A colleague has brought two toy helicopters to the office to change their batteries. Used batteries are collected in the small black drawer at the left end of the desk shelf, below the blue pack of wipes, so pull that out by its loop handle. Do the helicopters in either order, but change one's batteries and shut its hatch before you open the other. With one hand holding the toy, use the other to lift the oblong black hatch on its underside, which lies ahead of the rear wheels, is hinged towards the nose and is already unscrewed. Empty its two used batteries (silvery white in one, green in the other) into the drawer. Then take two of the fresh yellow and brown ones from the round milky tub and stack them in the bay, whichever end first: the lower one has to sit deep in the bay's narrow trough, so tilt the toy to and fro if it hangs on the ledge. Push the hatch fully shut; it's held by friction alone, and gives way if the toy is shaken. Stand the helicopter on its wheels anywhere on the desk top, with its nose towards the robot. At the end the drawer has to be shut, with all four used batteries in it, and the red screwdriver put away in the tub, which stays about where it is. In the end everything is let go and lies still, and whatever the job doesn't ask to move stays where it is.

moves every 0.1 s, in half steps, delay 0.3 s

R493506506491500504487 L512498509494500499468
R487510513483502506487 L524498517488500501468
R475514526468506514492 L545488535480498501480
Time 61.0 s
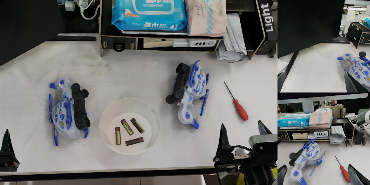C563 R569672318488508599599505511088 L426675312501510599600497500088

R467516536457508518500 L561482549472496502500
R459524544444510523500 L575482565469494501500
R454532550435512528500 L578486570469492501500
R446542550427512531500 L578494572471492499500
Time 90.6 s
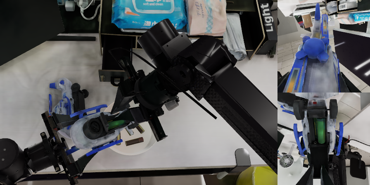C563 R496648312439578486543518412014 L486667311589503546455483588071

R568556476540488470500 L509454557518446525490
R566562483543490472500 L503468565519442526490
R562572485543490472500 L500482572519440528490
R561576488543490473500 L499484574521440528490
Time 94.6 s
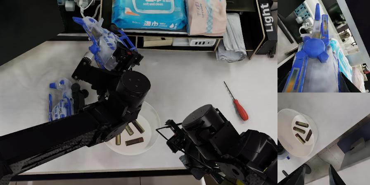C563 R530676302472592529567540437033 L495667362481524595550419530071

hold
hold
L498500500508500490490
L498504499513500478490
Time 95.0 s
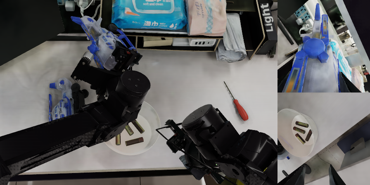C563 R530676302472592529567540437033 L494666362480524595550419531071

L493506497523500460490
L493506496532500445490
L495504497539502438490
L498502499540502435490
L502504500536504434490
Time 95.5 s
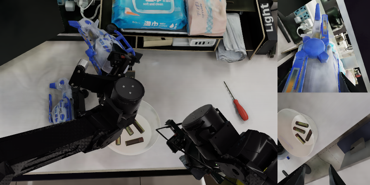C563 R530676302472592529567540437033 L493667361481519596540412525071

L504500499534504435490
L506496501532504433490
L506498501530504435490
L506500501530502435490
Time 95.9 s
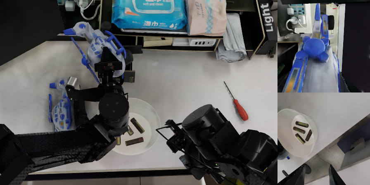C563 R530676302472592529567540437033 L491667360483501599498400501071

L508498500530502435490
L503484477519512442490
L496468456509524449490
L486452431496540458490
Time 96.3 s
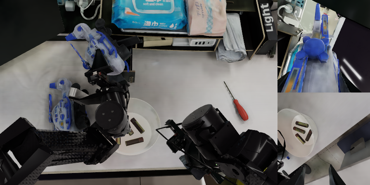C563 R530676302472592529567540437033 L490666360479492597465408485071

L483448420490552465490
R493508506495504497500 L486464413484556469490
R487514513491510496500 L488478412483558471490
R473526525484520493500 L487492411481558472490
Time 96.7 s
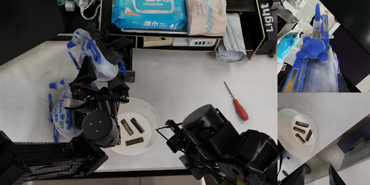C563 R530676302472592529567540437033 L486660352484492598435426483071

R463536533481530490500 L487498409481558472490
R458542539478534487500 L485508409481556472490
R458542541476536487500 L484516407479556472490
R462544538476538487500 L484526405479556472490
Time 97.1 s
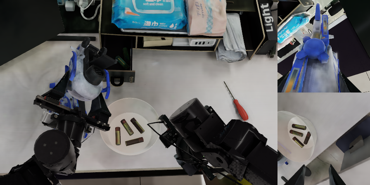C563 R527680305479595524563532430033 L478651333518501598420442515071

R463546533474538486500 L485534403479556470490
R464544531474536486500 L485544403479556472490
R464544531474536486500 L487548402479556472490
R474534520479528489500 L494544423483546479490
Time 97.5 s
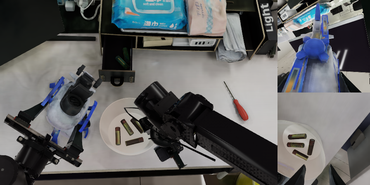C563 R519688312490598515551518416033 L472651318544504590419458541071

R482524512484522492500 L503536442486536485490
R494508501489512496500 L507520468492522492490
R501502496493506497500 L510510483495514497490
R504498493 L508504492498508499490
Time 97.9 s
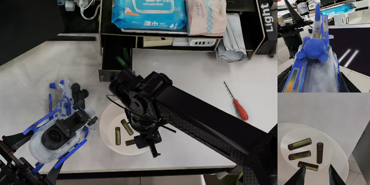C563 R511697320501600502532501405033 L466659302568502573429478567071

R503498493 L507502494498506499490
R505500495 L507502494500506498490
R505500495 L507502496500506500490
R501500496 L507500496
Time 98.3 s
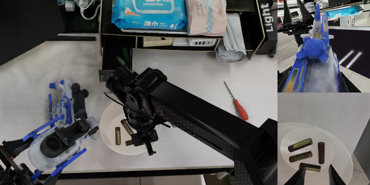C563 R510698320502600499528499404033 L466660299572502569432482571071

L503496497
L501496498
hold
hold
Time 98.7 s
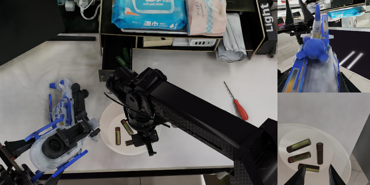C563 R510698320503600498528498404033 L467661299573502568434482573071

hold
R498510499500500500489
R493520496500500500489
R491540496500502500493
